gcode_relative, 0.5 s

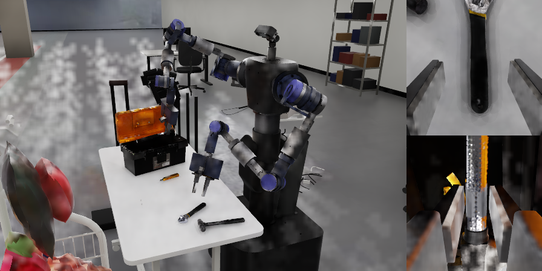R 451 -283 192, 8 -17 -98, 17 -97 18, 18. L 460 303 95, 35 23 -91, 54 -84 -1, 46. Camera 942 1674 901, -32 -88 -34, -94 34 0

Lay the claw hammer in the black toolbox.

T1 G91 G1 X1.0 Y-2.4 Z-14.3 A1.1 B0.0 C0.0 S0.0
T2 G91 G1 X-1.2 Y-2.7 Z-13.4 A0.0 B0.0 C0.6 S46.1
